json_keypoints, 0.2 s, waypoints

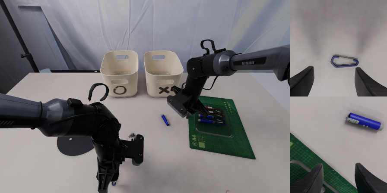R 364 -158 66, 10 1 -100, 79 60 8, 40. L 161 97 41, -2 4 -100, -100 3 2, 55. Camera -9 1 493, 74 -1 -68, -1 -100 0
{"right": {"points": [351.9, -158.9, 185.2, 339.9, -176.0, 63.3, 387.6, -139.9, 68.3]}, "left": {"points": [163.5, 92.1, 160.8, 123.1, 97.8, 41.9, 198.5, 95.6, 40.1]}}

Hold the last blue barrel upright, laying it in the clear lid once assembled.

{"right": {"points": [348.3, -127.5, 185.8, 348.5, -157.1, 65.5, 387.8, -110.2, 69.7]}, "left": {"points": [149.3, 94.8, 166.0, 110.0, 100.9, 46.5, 185.9, 93.7, 45.5]}}
